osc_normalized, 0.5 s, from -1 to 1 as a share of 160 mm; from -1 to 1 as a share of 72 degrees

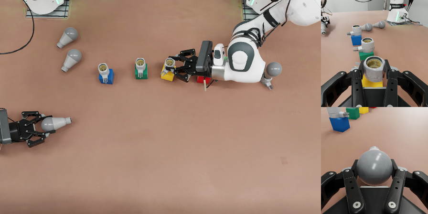R 602 -398 45, -31 89 -32, 95 33 0, 59. L 361 65 96, -26 -92 -29, -96 27 0, 45. Camera 859 22 1042, -31 0 -95, 0 100 1

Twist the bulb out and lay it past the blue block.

[0.004, 0.018, -0.047, -0.001, 0.002, -0.001, -0.76, -0.003, -0.004, -0.052, -0.003, 0.002, 0.001, -0.65]
